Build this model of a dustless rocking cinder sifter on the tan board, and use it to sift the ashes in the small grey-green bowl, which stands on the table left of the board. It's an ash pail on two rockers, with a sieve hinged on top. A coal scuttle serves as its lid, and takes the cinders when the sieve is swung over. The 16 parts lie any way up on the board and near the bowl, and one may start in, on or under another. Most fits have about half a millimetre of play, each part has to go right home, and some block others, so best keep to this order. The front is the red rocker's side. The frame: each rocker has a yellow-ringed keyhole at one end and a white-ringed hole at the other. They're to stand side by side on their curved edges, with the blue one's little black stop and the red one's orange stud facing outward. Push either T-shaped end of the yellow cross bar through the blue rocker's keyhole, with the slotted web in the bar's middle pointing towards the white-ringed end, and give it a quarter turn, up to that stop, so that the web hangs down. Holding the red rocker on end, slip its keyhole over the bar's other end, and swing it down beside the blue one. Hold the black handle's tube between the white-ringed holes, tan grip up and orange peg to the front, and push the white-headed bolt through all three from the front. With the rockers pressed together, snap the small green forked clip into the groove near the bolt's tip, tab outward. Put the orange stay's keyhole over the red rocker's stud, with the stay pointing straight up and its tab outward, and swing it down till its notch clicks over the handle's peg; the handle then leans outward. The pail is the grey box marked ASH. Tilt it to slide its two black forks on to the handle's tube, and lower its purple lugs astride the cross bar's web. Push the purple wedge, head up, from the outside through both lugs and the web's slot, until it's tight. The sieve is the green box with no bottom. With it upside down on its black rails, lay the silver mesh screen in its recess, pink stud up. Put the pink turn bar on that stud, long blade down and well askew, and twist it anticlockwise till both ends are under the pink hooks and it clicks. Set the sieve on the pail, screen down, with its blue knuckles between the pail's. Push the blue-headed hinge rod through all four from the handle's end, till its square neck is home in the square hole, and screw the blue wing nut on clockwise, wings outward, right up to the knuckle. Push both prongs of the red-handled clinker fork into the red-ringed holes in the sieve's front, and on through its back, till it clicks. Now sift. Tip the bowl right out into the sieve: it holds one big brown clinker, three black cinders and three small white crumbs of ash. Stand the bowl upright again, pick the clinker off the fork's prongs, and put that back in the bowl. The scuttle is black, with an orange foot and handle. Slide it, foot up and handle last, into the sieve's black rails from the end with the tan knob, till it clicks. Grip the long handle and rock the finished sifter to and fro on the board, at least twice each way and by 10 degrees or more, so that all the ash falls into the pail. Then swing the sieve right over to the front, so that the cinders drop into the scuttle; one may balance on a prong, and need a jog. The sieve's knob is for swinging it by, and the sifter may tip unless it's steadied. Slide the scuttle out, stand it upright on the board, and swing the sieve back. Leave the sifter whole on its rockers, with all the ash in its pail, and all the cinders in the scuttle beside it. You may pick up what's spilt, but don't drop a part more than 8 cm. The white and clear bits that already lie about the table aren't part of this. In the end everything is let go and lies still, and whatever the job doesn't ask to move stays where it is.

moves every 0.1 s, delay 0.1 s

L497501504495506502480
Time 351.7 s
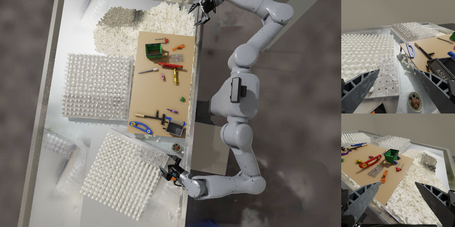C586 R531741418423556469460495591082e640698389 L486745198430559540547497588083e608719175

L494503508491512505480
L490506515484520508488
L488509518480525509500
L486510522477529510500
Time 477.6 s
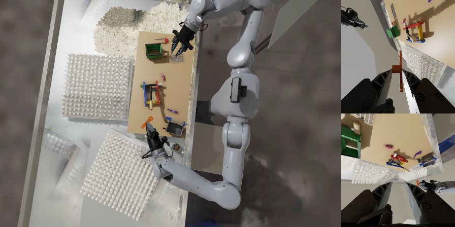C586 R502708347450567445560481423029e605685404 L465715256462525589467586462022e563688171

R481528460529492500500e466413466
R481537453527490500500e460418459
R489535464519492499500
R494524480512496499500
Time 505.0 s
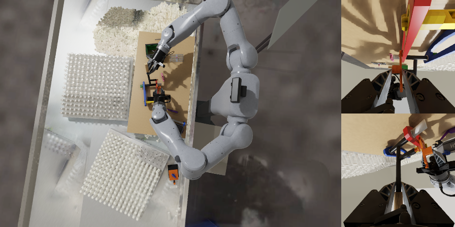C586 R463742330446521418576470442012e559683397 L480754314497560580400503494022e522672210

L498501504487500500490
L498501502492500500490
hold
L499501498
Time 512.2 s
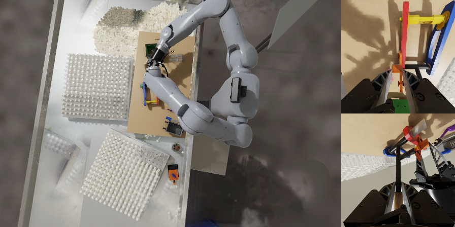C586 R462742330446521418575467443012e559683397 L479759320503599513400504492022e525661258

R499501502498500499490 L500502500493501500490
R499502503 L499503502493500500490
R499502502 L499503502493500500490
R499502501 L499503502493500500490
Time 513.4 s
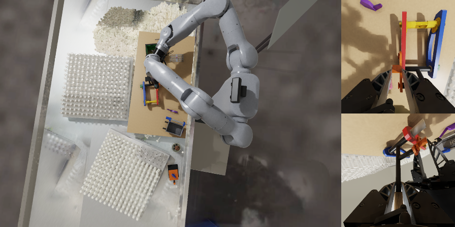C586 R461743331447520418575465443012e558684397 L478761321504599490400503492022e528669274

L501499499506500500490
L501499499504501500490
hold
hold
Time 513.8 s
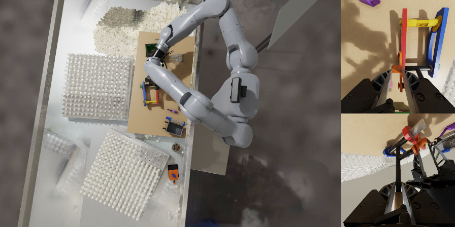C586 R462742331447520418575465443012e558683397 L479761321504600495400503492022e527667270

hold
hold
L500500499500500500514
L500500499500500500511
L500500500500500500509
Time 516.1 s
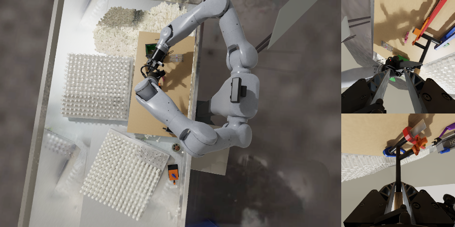C586 R462742331447520418575465443012e558683397 L476722332509571570417544466032e527655235

L468441489529474496500
L466443480527474496500
L465446475526474496500
L465450467524474497500
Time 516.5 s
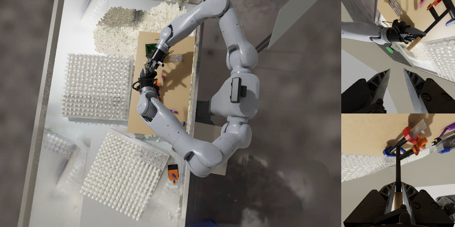C586 R462742331447520418575465443012e558683397 L462698327480536591435564460032e531654217

L465454462523474496500
L467459455522474495500
L469464451521474495500
L473471444520474494500e513516467
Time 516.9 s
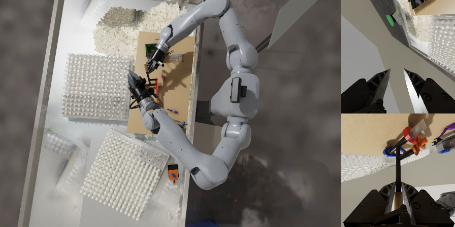C586 R462742331447520418575465443012e558683397 L446680311446509584455581462032e537657204

L476477440520475493500e513518469
L479484437520475491500
L481490435519475490500
L488496434519476490500
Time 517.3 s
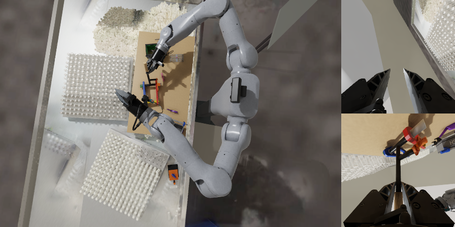C586 R462742331447520418575465443012e558683397 L436672289421497561474592472032e542662193

L492504432519476490500
L499514434519477488500
L503519435519477487500
L509526438519478486500
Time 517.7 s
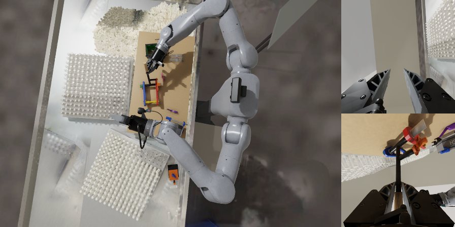C586 R462742331447520418575465443012e558683397 L432674257403500524499600496032e548669184

L512530441519479485500
L519539448520480483500
L525544454520480483500
L531550462519482482500
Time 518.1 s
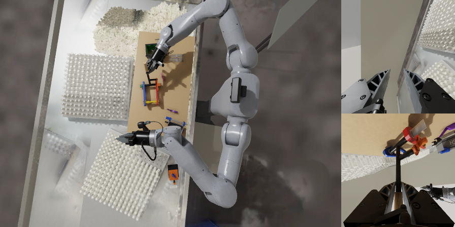C586 R462742331447520418575465443012e558683397 L438687233402520495518595527032e553676178

L534551467519483481500
L540549473518483481500
L543548480518484481500
L546547492518487481500
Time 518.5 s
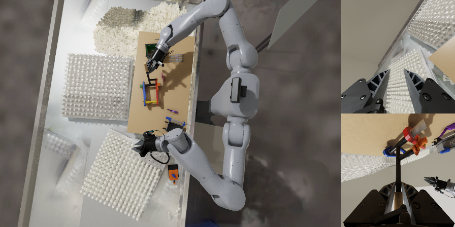C586 R462742331447520418575465443012e558683397 L453710221415550482532575558032e560674176

L548547499519487481500
L550545507519489481500
L551544512519490480500e517500496
L553538520519491480500e518490500
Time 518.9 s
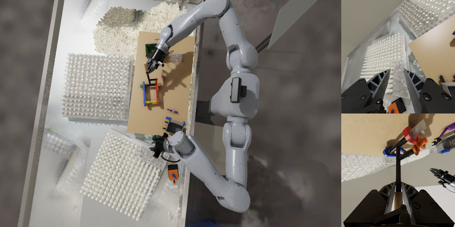C586 R462742331447520418575465443012e558683397 L470727221434574485537549579032e565676173

L554531523518492481500
L549524525516494483500
L544522526515495485500e513491502
L532516518511497489500e511487504
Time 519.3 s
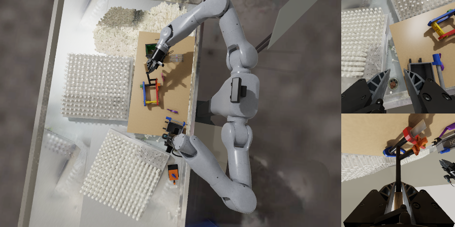C586 R462742331447520418575465443012e558683397 L494742232461592504535511593032e572674173

L524511511507498492500
L512505505503498496500
L505502502
hold
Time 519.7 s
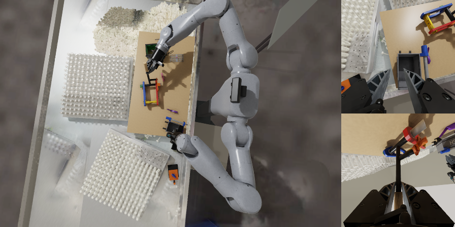C586 R462742331447520418575465443012e558683397 L502746236470595511533499594032e575671174

hold
hold
L498513504500501500488
L494524507500501500488
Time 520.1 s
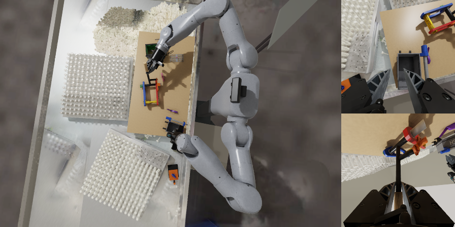C586 R462742331447520418575465443012e558683397 L501746236469595511533500594030e574671174

L495530509501501499493
L495529507e481499504
L497522505e486494505
L498515500
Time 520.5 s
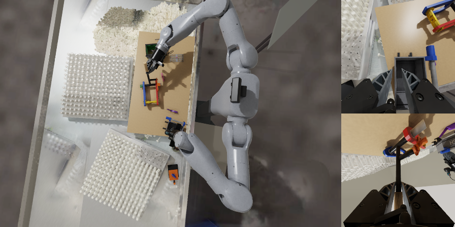C586 R462742331447520418575465443012e558683397 L499756239469594512534499594021e567674174

L499508500
L500503500
hold
hold
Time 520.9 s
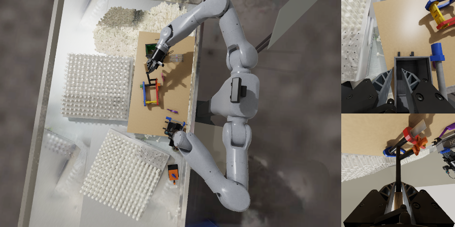C586 R462742331447520418575465443012e558683397 L498759239470595511534500594021e565673175

hold
L499500501500500500479
L499500501500500500479
L500500500500499500491
hold
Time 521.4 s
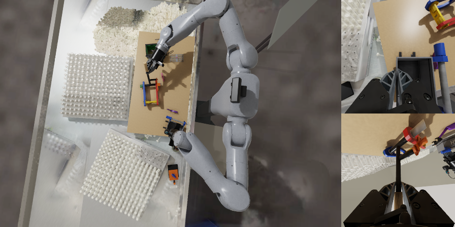C586 R462742331447520418575465443012e558683397 L498759239470595511534500594003e565672175

hold
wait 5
L499491500
L498482499
L482470495499502503498
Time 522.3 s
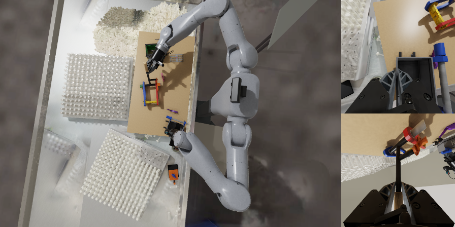C586 R462742331447520418575465443012e558683397 L499757239471595511533499594003e565671176

L468463493499503506498
L454460493498505509498
L447461493497507509498e487479515
L445463497496509508498e480475521
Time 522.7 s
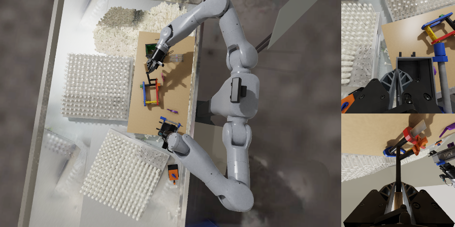C586 R462742331447520418575465443012e558683397 L485743237463592512539504592003e564667178

L445464499494511508498
L446466510494515506498
L447467518493517505498e466481532
L451472530492519502498e463475545
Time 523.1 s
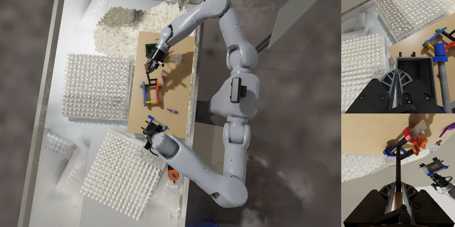C586 R462742331447520418575465443012e558683397 L464729239456589513555516582003e554660187

L455476537491522501498
L463487548491523498498
L470495555491523496498e462486570
L481505561491523494498e466492574
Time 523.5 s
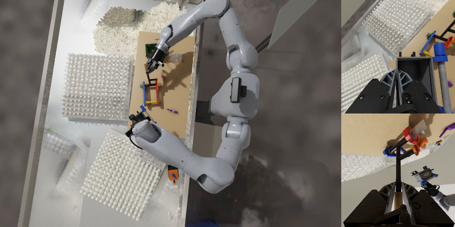C586 R462742331447520418575465443012e558683397 L448720256461591516579523557003e539653207

L489512558489521493498
L499522558491519490498
L506526559492517490498
L513531555493514490498
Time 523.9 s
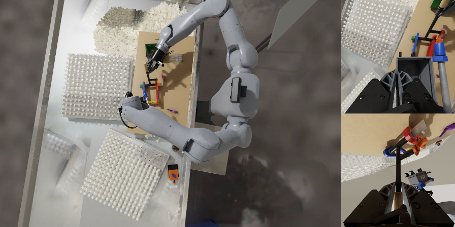C586 R462742331447520418575465443012e558683397 L446725280477596514594518528003e528654234

L518533553494513489498
L519533544496511489498
L518532535497508491498
L514525523497504494498
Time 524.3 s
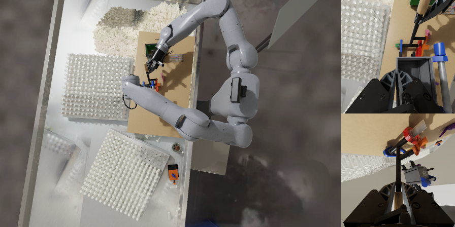C586 R462742331447520418575465443012e558683397 L453737300494599510599505511003e522664253

L511518517498503495498
L504509507
L500504501
hold
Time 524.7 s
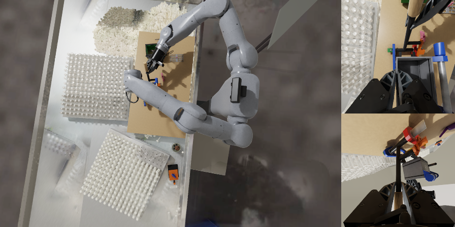C586 R462742331447520418575465443012e558683397 L457743306500600508600499506003e520669259

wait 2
L499505499
L499510499500499501498
L499513499
L501514500
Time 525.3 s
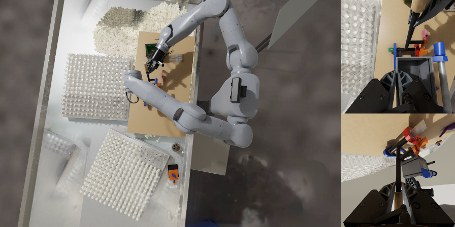C586 R462742331447520418575465443012e558683397 L456746305499600507600501507003e520670258

L500513500501500500498
L501513500
L501508499
L501503500
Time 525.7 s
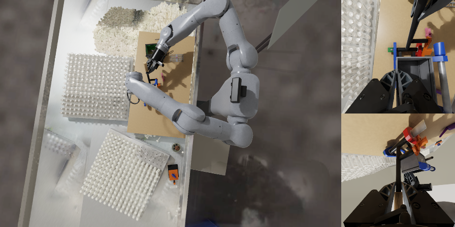C586 R462742331447520418575465443012e558683397 L456751305498600508600501507003e519671257

hold
hold
L500501503
L500502506
L501503508500499500498
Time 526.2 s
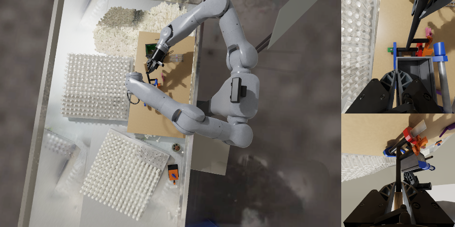C586 R462742331447520418575465443012e558683397 L456751305498600508600501507003e519671257

L501503508
L500503507
L500503506
L501502506
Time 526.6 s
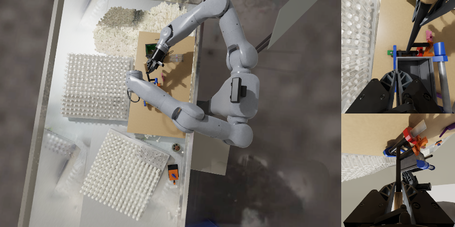C586 R462742331447520418575465443012e558683397 L456752308498600508600501508003e519673260

L501502506
L500503505
L501503506501500500498
L501502504503500500498
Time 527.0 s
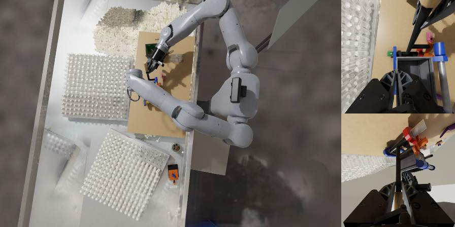C586 R461743331446520418574465443012e558684397 L456753309498600508600501508003e519674261

L501502501504501500498
R500499498 L502501501503501500498
L502501502
L502501502
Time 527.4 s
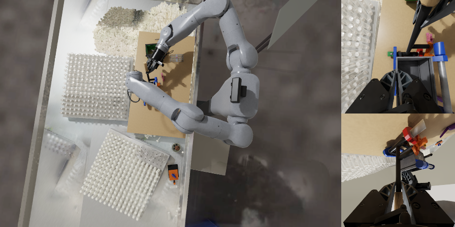C586 R461742331446520418575465443012e558684397 L456753309498599511600501508003e518673259

L502501502
L502501502
L502501503
L502501503
L502501502
L502501502
L502501503
L502501503
L502501502
L502501502
L502501504
L503501506
